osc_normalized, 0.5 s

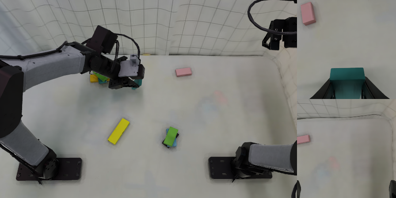R 271 -359 320, 46 -1 -89, -3 -100 -1, 98. L 285 34 99, 3 -69 -72, -98 10 -14, 30. Camera -91 4 738, 43 -2 -90, -1 -100 2

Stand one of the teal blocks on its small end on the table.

[0.000, 0.000, 0.000, 0.000, 0.000, 0.000, -1.00, 0.246, -0.086, -0.077, -0.484, 0.108, 0.112, 1.00]
